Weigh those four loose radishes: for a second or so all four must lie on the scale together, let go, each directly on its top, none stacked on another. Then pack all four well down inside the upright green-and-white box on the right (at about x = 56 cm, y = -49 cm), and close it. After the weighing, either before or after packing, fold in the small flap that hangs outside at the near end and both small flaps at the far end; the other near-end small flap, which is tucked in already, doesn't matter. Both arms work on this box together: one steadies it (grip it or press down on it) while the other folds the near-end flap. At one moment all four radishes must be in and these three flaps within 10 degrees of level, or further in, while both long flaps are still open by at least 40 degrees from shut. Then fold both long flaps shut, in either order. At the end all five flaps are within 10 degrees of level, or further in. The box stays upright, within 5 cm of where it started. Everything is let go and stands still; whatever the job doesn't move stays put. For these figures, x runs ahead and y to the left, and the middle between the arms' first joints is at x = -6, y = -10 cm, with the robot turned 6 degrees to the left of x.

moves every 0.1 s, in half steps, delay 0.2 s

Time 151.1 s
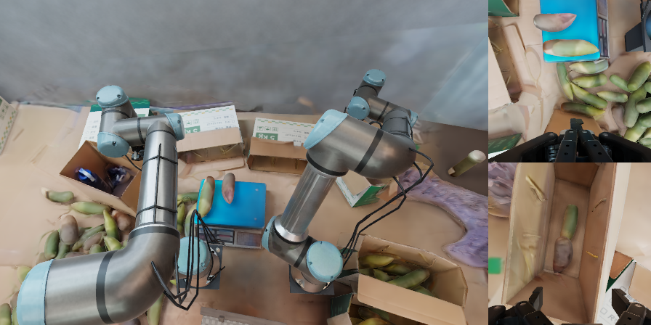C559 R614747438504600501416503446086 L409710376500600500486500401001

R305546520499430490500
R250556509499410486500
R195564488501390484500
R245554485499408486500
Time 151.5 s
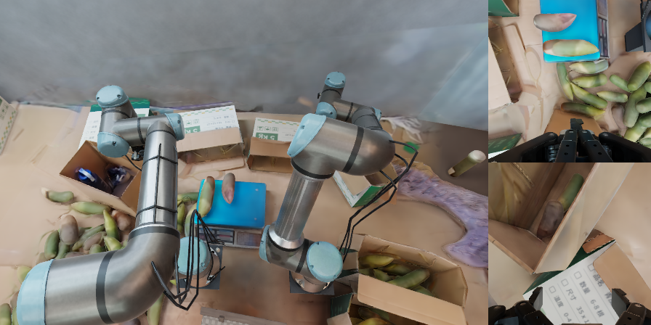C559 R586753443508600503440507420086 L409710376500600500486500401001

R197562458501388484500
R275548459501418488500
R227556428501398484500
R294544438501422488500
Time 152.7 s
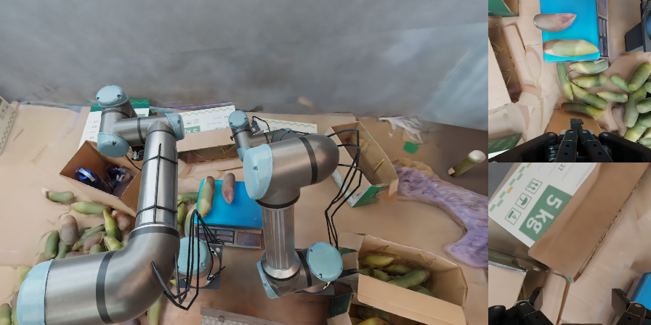C559 R498769419514597521552511415086 L409710376500600500486500401001

R336534339505414484500
R333534314507406482500
R346532303507404482500
R355532294509402481500
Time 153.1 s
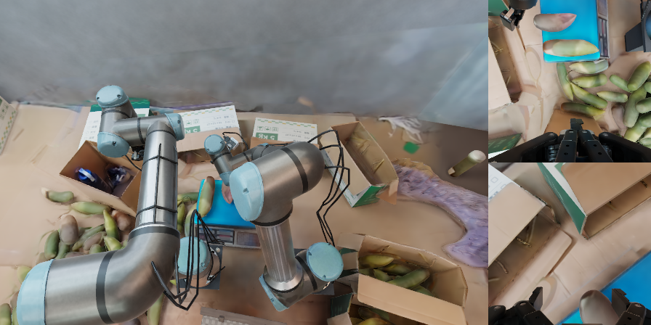C559 R476773400511595528580508441086 L409710376500600500486500401001

R374528299509408481500
R401524326507422484500
R432518368505442488500
R461512412504462492500
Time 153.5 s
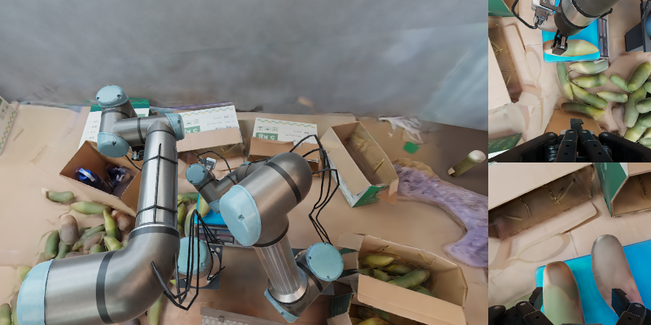C559 R459776376505593535597503477086 L409710376500600500486500401001

R479510449502478496500
R490506473500488498500
R497506486
R500504492
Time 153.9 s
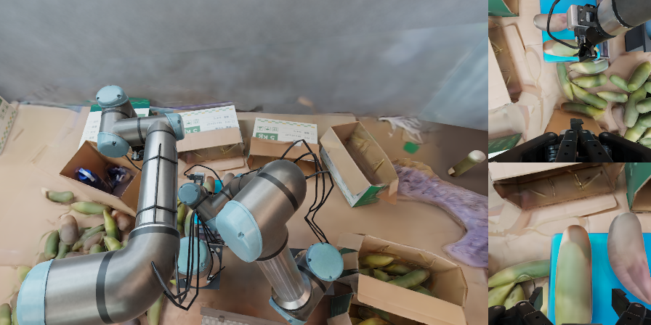C559 R454777366502593537600501492086 L409710376500600500486500401001

R500504494
R502504496
R502504498
hold
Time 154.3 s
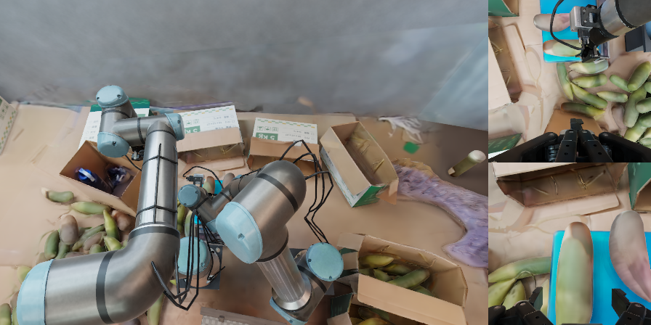C559 R454777365502593537600500494086 L409710376500600500486500401001

hold
hold
hold
hold
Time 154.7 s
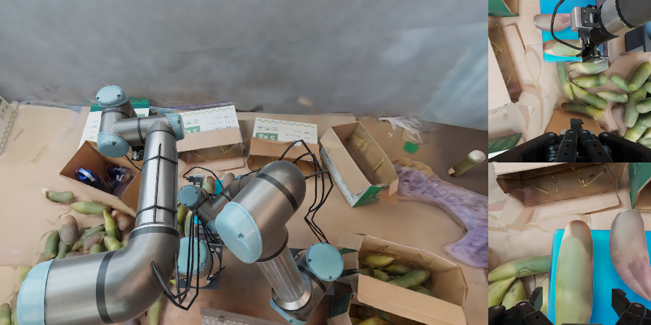C559 R454778365502593537600500494086 L409710376500600500486500401001

hold
R498508508502504500500
R497516516502508500500
R495522520502510500500
R495524522502510500500
R497526520500506500500
R499524516
R499524514
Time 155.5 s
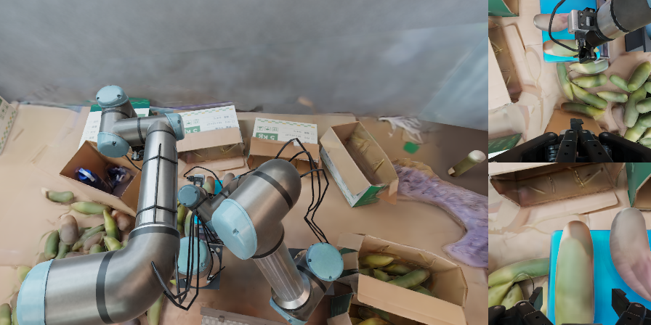C559 R454781367504593537599500490086 L409710376500600500486500401001

R499524512
R499524512
R499524512
R499524510
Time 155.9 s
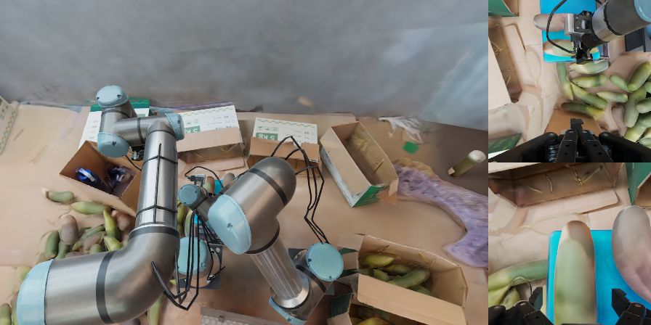C559 R454784369504593537599500489086 L409710376500600500486500401001

R499524510
R499524510
R499524510
R499524512
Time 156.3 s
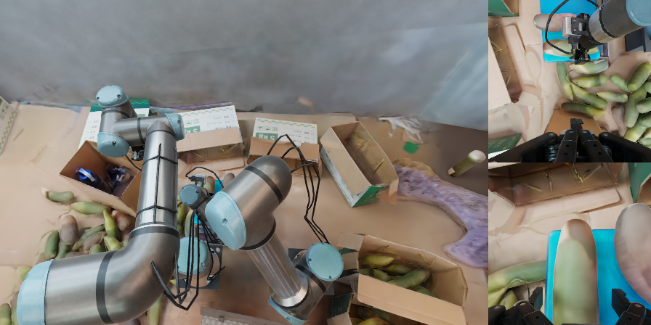C559 R454787370504593537599500489086 L409710376500600500486500401001

R499524512
R499524512
R498516508
R498510504
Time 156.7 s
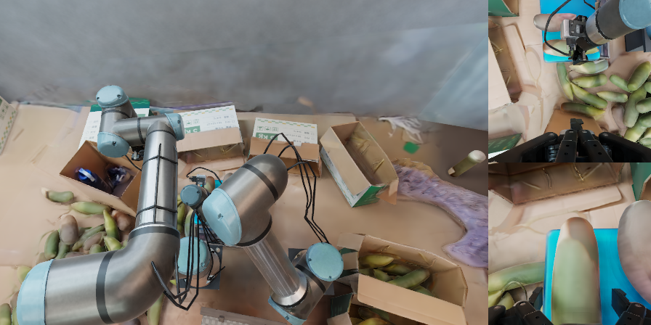C559 R454790371504593537599500489086 L409710376500600500486500401001

R498504502500500500460
R498500502500500500460
R498500502500500500460
R498498500
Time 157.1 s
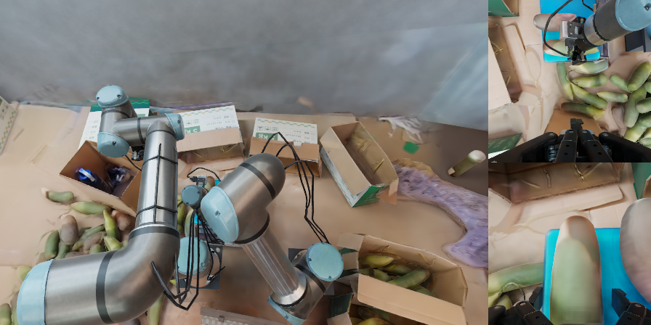C559 R454791371504593537599500489086 L409710376500600500486500401001

R498500500500500500460
R504496498500500500460
R504496498500500500460
R504496498500500500460
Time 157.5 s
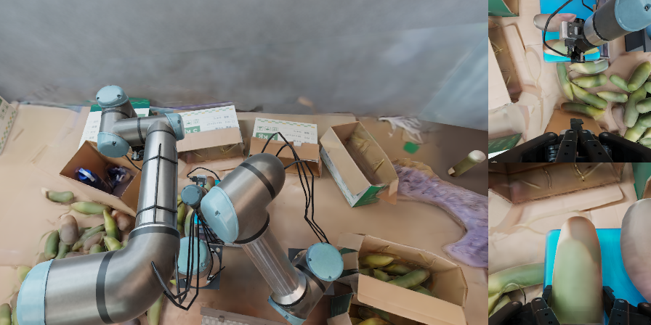C559 R454791372504593537599500489064 L409710376500600500486500401001

R504496498
R502496498
R502496498
hold
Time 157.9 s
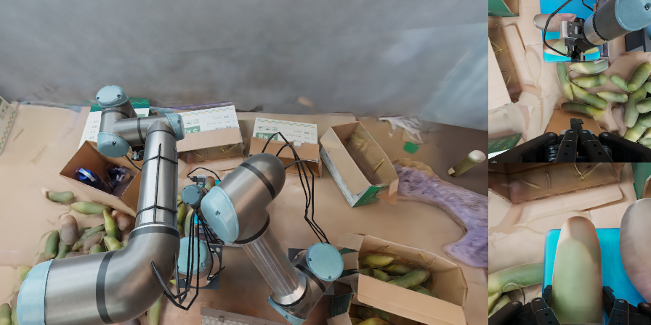C559 R454791371504593537599500489064 L409710376500600500486500401001

R504450502
R506402504
R541374512
R573360520
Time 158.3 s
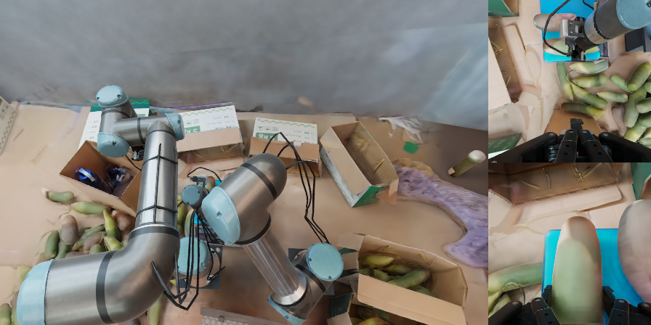C559 R455788371504593537599500489064 L409710376500600500486500401001

R608364528
R632372532
R608406526
R616410527
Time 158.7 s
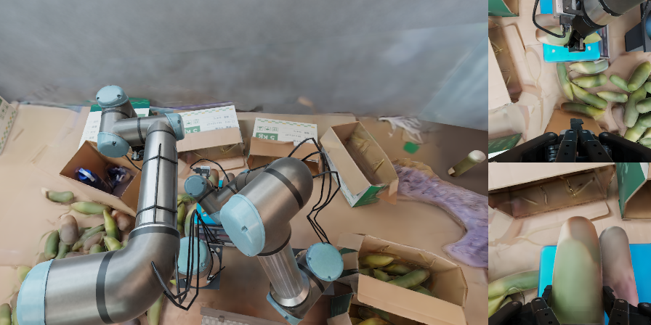C559 R464771374504593537599500489064 L409710376500600500486500401001

R622412529
R636402534
R648396537
R616418527
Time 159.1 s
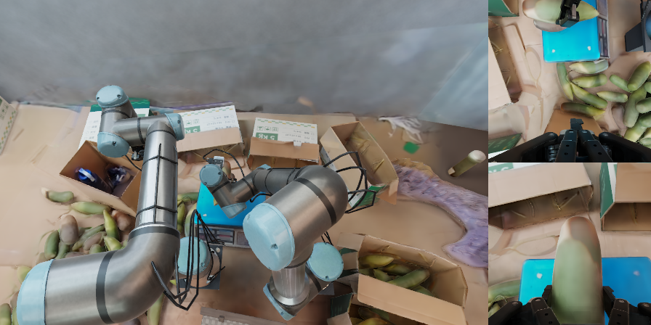C559 R479759378504593537599500489064 L409710376500600500486500401001

R620416529
R622414529
R636404534
R648396535
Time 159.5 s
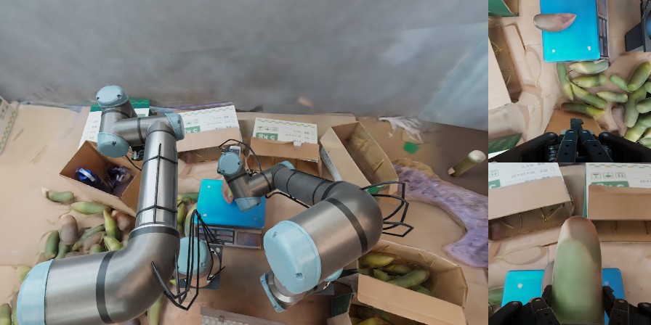C559 R494748381504593537599500489064 L409710376500600500486500401001

R616418527
R579444519
R545468509
R522484505
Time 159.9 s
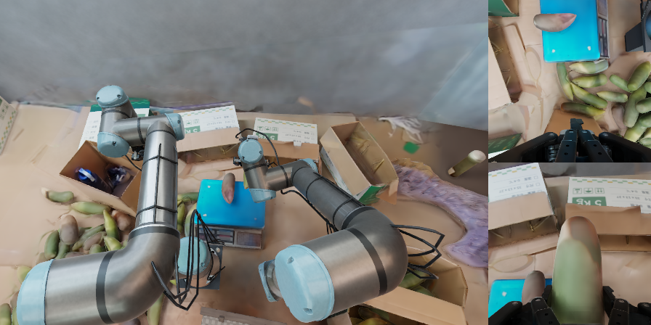C559 R510737385504593537599500489064 L409710376500600500486500401001

R510492503
R504496504
hold
hold
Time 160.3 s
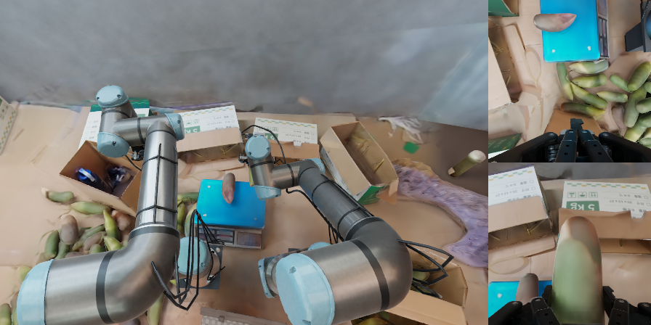C559 R513735386504593537599500489064 L409710376500600500486500401001

hold
hold
hold
hold
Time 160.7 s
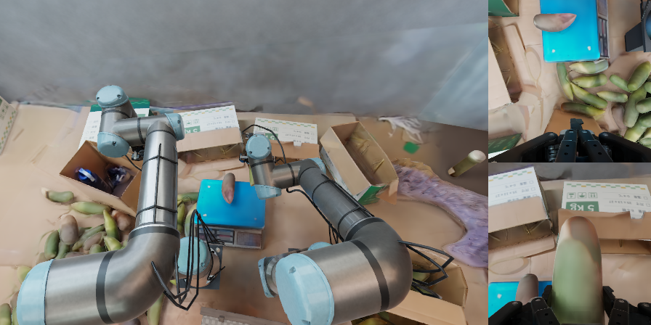C559 R513735386504593537599500489064 L409710376500600500486500401001

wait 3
R502500502500502500490
R511500509500510502490
R523500523498520504490
R540500540496534508490
R559500557495548512490
R578500569493564516490
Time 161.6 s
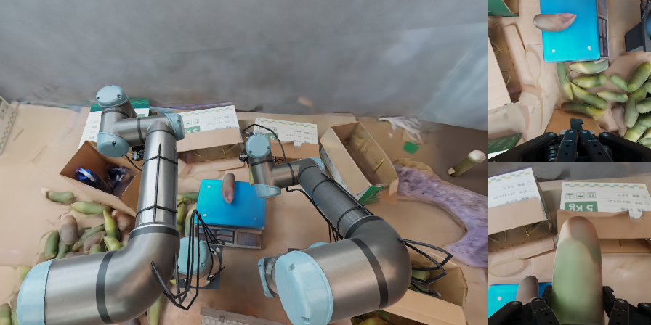C559 R514735388505593537599501484064 L409710376500600500486500401001

R597500582491576521490
R616500591491590523490
R636502598491600525490
R656504601491610525490
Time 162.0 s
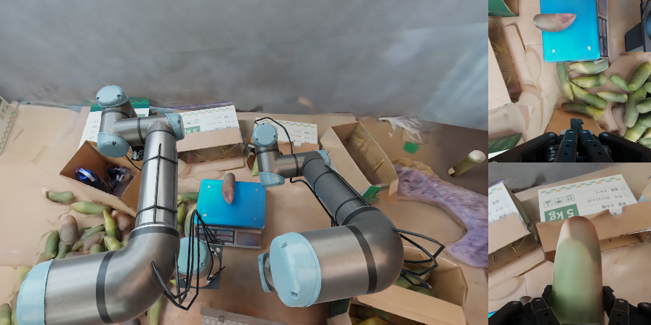C559 R524735397507594532590507458064 L409710376500600500486500401001

R676504602492618527490
R694506599492626527490
R710508592492632529490
R723510583492636529490
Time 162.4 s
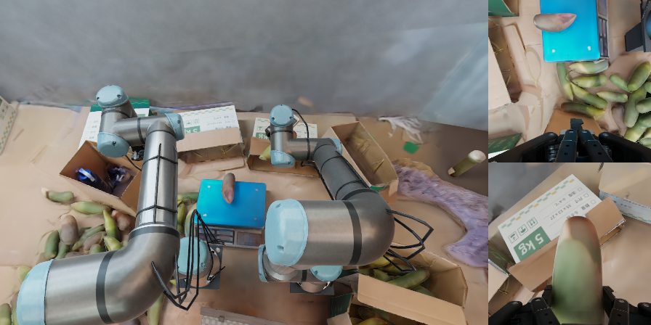C559 R543735409511596524560513421064 L409710376500600500486500401001

R735512570494638526490
R742514556494640526490
R745516541493640524490
R746516527493636522490
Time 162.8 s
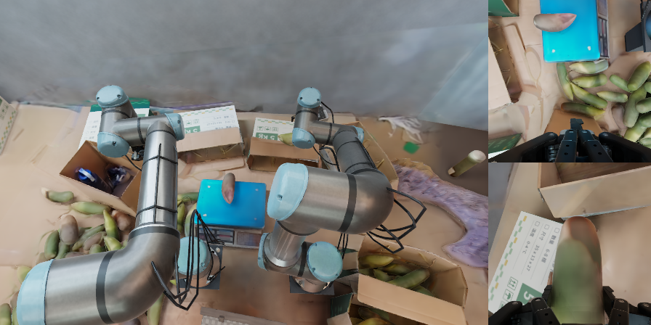C559 R569736419511598515506514401064 L409710376500600500486500401001

R741518514493632520490
R734518500493628520490
R724518489493620518490
R707518480495612516490
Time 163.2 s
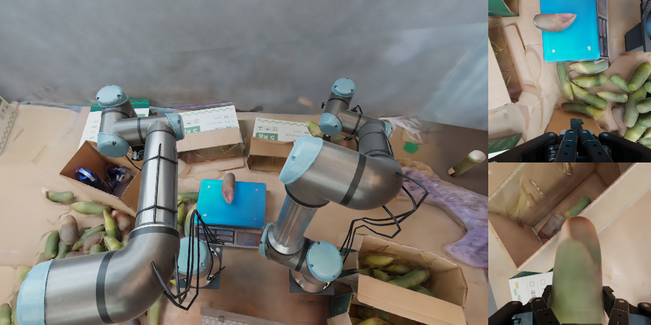C559 R599738423508599507451510414064 L409710376500600500486500401001

R689518473495602514490
R666516468495590512490
R640514468495576510490
R612512471496560508490
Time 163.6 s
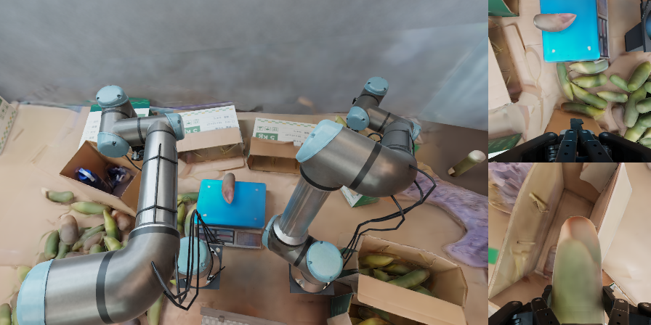C559 R623740421503600502417504445064 L409710376500600500486500401001

R581508477496542506490
R551506485498528504490
R529504490498516502490
R514502495500508502490
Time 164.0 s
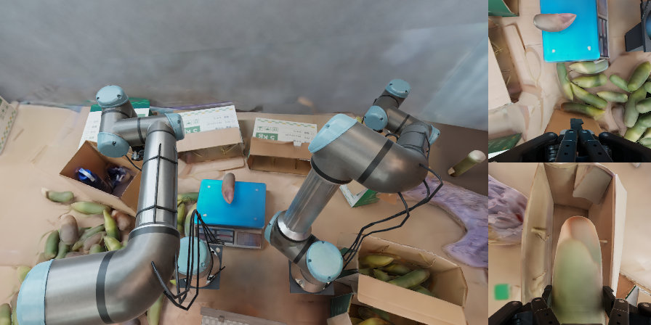C559 R636742418501600500406501466064 L409710376500600500486500401001

R506502496
R504500498
hold
hold
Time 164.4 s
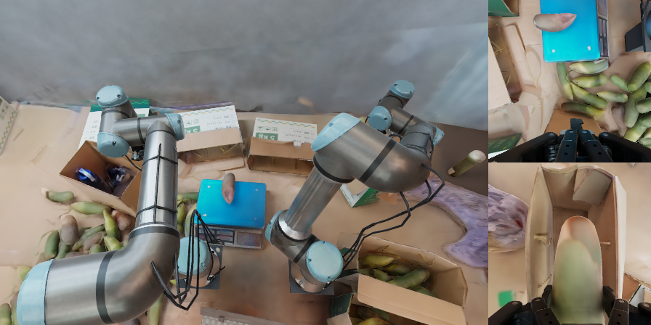C559 R638742417500600500405500469064 L409710376500600500486500401001

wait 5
R500512500
R498524500
R500536500
R498546498
R498550496
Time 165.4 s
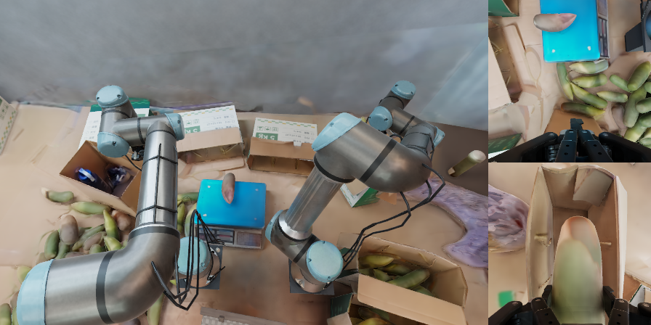C559 R638743417500600500405500469064 L409710376500600500486500401001

R498552496
R498552496
R498552496
R498552498
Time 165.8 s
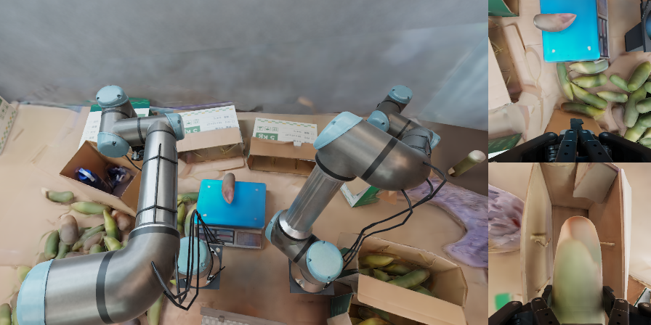C559 R638749417500600500405500469064 L409710376500600500486500401001

R500552498
R500552498
R500552498
R500552498
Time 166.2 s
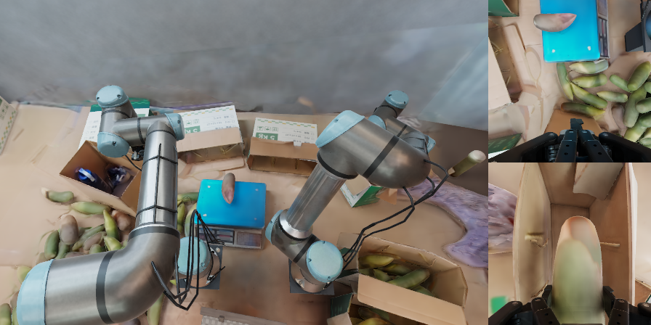C559 R638755417500600500405500469064 L409710376500600500486500401001

R498552498
R498552498
R498552498
R498552498
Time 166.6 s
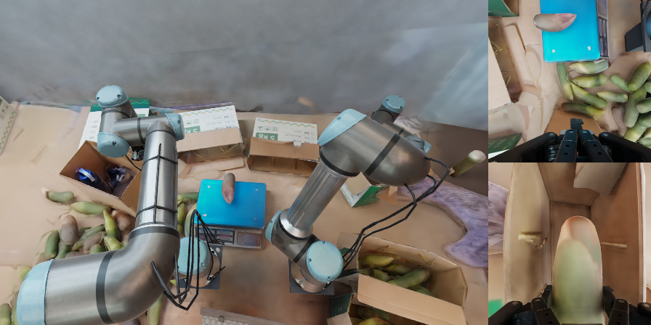C559 R638761417500600500405500469064 L409710376500600500486500401001

R498552498
R498554498
R498554498
R498554498
